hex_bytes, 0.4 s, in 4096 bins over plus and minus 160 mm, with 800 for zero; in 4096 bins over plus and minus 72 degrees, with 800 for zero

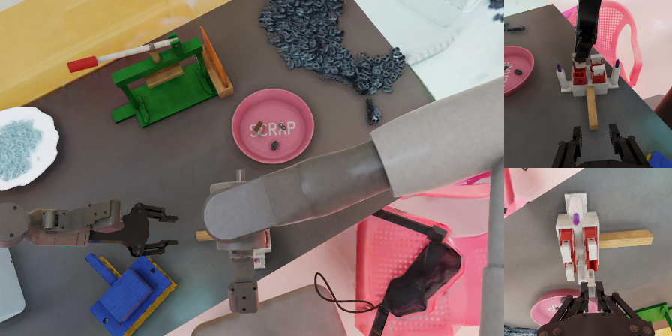R -53 748 163, -4 98 21, -100 -3 -6, 9. L -187 757 141, 87 50 5, 6 0 -100, 36. Camera 855, -5 95 32, 100 6 0

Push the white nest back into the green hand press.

82183B83B82E7C5807FFF8047FD801800800800802
